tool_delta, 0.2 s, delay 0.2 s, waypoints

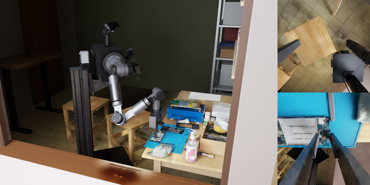R 110 856 1518, 0 100 0, -33 0 -94, 22. L 2 775 2465, 25 97 6, 30 -1 -95, 92. Base. Head -45 48. Camera 899, 0 34 94, 100 0 0

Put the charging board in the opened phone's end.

R500497509500500500489 L500500500500500500500 B500500500 E501500
